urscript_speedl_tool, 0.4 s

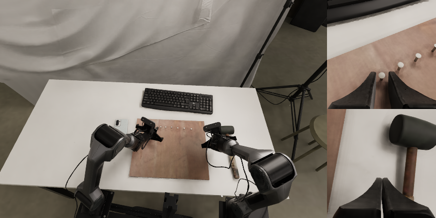R 292 873 388, 30 87 40, 93 -36 9, 0. L -37 925 491, 42 61 68, 85 0 -52, 14. Camera 946, 1 83 56, 100 -1 0

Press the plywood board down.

speedl(in_tool([0.012, -0.104, -0.020, 0.39, 0.07, -0.20]), a=5) # right
rq_move(255) # right
speedl(in_tool([0.000, 0.001, 0.000, 0.00, 0.00, -0.01]), a=5) # left
rq_move(219) # left
